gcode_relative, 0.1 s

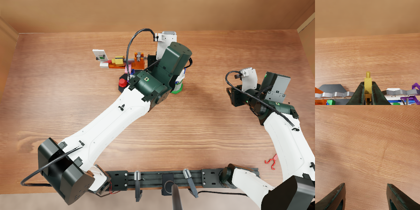R 344 -286 140, 65 16 -74, 24 -97 0, 43. L 417 -1 278, 86 -4 -52, -5 -100 -1, 7. Camera 61 25 785, 32 0 -95, -2 -100 -1

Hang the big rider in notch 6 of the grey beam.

T1 G91 G1 X0.0 Y0.0 Z0.0 A0.0 B0.0 C0.0 S43.1
T2 G91 G1 X-0.1 Y-0.5 Z-2.4 A0.0 B0.0 C0.0 S0.0
